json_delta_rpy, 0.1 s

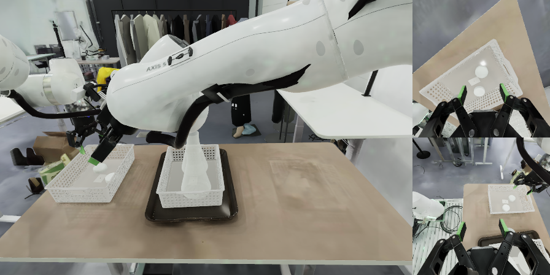R 371 255 264, 9 71 -70, 99 0 12, 82. L 650 449 108, 2 -1 -100, 86 -51 2, 82. Camera -107 -40 553, 88 4 -47, 3 -100 -4

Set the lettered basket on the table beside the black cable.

{"left": {"position": {"x": -0.6, "y": -0.1, "z": 12.3}}}
